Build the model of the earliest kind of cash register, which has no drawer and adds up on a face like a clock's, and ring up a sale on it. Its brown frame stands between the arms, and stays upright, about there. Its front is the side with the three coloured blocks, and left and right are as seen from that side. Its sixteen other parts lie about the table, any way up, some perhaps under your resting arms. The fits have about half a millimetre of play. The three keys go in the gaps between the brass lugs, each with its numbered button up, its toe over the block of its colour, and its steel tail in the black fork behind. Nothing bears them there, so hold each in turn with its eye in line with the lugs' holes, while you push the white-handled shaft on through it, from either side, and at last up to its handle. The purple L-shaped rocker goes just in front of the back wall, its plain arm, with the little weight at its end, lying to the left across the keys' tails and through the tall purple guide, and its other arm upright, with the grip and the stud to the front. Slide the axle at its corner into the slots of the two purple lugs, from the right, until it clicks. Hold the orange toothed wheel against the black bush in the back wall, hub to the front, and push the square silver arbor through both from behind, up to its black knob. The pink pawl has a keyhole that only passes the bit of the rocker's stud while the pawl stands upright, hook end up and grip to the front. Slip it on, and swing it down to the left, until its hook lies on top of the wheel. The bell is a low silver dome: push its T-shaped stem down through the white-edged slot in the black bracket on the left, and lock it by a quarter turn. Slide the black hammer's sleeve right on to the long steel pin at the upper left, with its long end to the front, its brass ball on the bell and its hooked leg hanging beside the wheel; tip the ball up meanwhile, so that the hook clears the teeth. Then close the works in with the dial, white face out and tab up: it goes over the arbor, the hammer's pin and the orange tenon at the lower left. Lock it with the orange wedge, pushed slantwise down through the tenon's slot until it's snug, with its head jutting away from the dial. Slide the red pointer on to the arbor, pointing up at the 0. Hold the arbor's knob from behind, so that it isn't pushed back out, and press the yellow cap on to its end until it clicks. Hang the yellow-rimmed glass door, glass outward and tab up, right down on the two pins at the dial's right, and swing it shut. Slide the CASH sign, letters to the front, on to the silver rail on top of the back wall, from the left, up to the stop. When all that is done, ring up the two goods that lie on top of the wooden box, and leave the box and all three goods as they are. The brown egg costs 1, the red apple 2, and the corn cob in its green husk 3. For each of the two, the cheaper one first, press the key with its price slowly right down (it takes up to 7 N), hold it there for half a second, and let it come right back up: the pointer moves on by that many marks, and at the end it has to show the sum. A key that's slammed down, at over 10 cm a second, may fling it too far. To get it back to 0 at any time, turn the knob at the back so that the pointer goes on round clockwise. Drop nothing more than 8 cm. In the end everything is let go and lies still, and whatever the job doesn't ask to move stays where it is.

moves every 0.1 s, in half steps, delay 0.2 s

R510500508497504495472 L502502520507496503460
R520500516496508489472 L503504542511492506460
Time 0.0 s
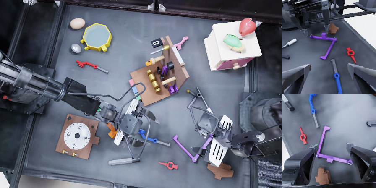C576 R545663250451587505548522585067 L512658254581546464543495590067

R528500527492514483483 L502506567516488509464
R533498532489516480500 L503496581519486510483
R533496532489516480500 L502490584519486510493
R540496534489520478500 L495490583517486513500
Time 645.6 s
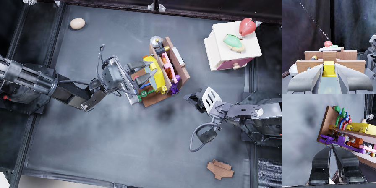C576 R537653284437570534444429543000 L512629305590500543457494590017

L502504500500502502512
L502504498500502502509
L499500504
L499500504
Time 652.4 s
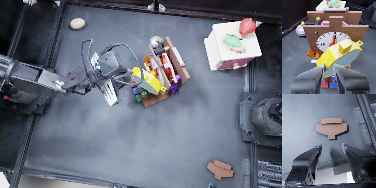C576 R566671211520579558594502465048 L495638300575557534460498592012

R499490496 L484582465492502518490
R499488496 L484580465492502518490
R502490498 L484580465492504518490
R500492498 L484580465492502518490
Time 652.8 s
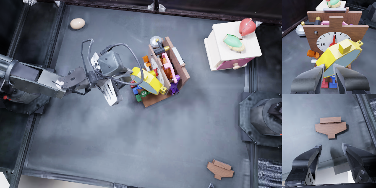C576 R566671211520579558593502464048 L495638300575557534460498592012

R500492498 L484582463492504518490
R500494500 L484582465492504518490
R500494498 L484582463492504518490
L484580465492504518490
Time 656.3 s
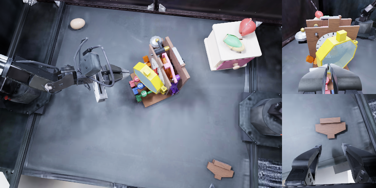C576 R566670211520579557593503464048 L491639302592533522477500597000

L488518531509522484500
L486522530507524484500
L488522529507524484500
L490520529505526485500
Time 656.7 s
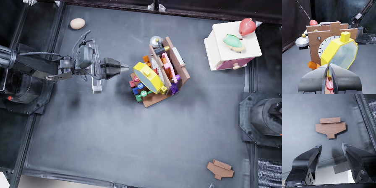C576 R566670211520579557593503464048 L490639307597521510490499600000

L497516523503526487500
L502518520500524492500
L517510515499522494500
L528506516497520497500
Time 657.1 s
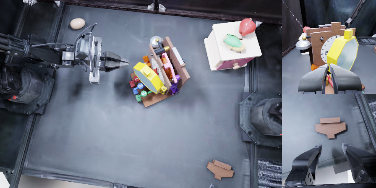C576 R566670211520579557593503464048 L490641311599512494506496600000

L530500518498520498500
L532500518498520498500
L533500519498518498500
L532500518498518498500
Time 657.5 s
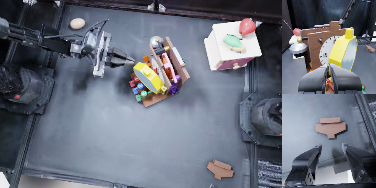C576 R566670211520579557593503464048 L495642313597510480520496598000

L519498514498512498500
L517496511498508498500
L516498507498506498500
L511498506
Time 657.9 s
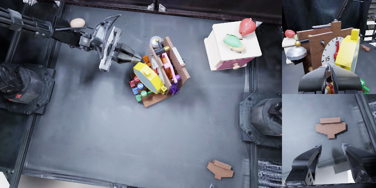C576 R566670211520579557593503464048 L500642314595510470531495595000

L509500502
L508496498
L509498494
L509498492
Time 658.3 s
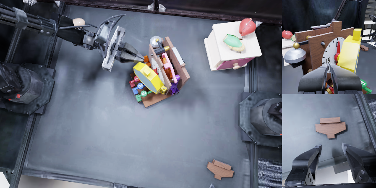C576 R566670211520579557593503464048 L503642315594510467534495594000

L510498490
L509498492
L505496495
L502496500
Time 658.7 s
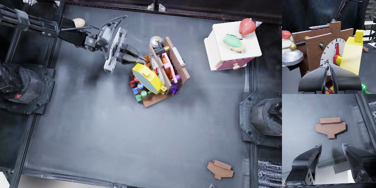C576 R566670211520579557593503464048 L504642313594510467534496594000

L500496502
L501496504
hold
L501498504
L500496502
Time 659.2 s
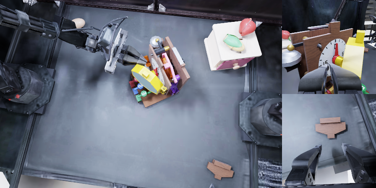C576 R566670211520580557593503464048 L505642312594510467533496594000

hold
hold
hold
hold
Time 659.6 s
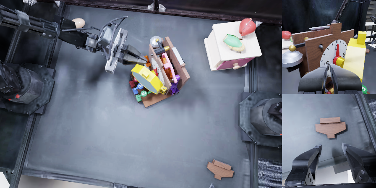C576 R566670211520580557593503464048 L505642313594509468533497594000

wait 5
L489504496
L479508490
L475508489
L473504489
L473502487
L475500487
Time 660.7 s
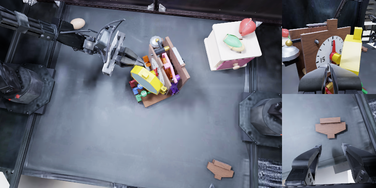C576 R566670211520580557593503464048 L502644311594510468533497594000

L475498481
L477498480500498500500
L478496476
L480496476
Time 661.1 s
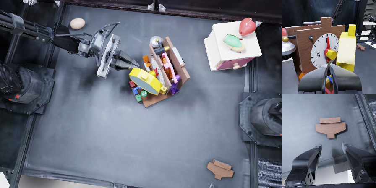C576 R566670211520580557593503464048 L498645308594510468532497595000

L480498476
L482498475
L484498473
L484498473
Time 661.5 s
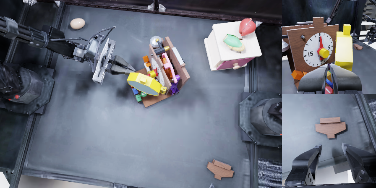C576 R566670211520580557593503464048 L495645304594510469532497595000

L484500473
L485498470
L503500485498498500500
L518502500498496500500
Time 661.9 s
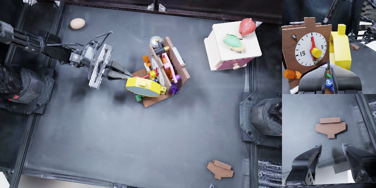C576 R566670211520580557593503464048 L492645299594510469532497595000

L531502510500494500500
L538504514500494500500
L526504509
L524502509
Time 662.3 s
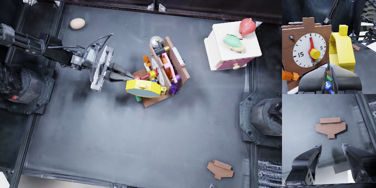C576 R566670211520580557593503464048 L495645299595509471530498595000

L524502509502496500500
L526502509
L519504504
L518500506
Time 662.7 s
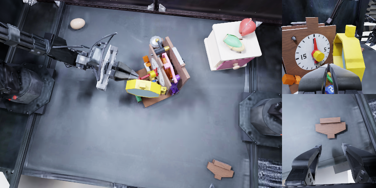C576 R566670211520580557593503464048 L498645300596509473528497596000

L518502506500498500500
L520502506
L522504506500496500500
L517502504
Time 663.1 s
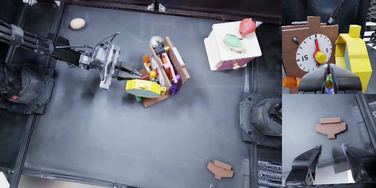C576 R566670211520580557593503464048 L501645301596510474527497596000

L513500503
L509500502
L507500503
L507500503
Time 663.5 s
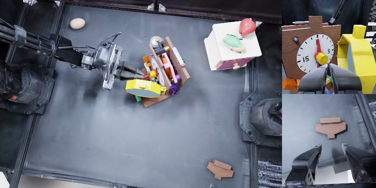C576 R566670211520580557593503464048 L503646301596509475525498597000

L506500501
L504500501
hold
hold
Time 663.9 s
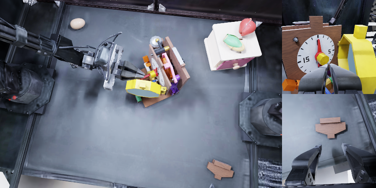C576 R566670211520579557593503464048 L503646301596509475525497597000

hold
R504514509500498500492
R508526517500496498492
R508524517502496498495
R508524517
R508524519
